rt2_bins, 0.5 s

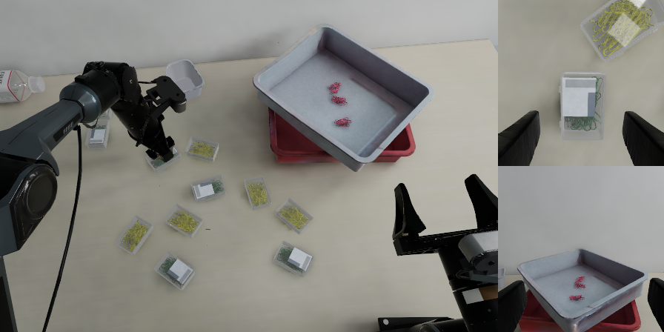R 189 -295 259, 100 3 3, 3 -100 0, 100. L 438 135 62, 7 -14 -99, -85 -53 1, 65. Camera -3 -4 721, 49 -6 -87, -11 -99 1

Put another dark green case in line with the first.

0 128 128 128 128 128 128 0 126 129 101 128 128 128 89
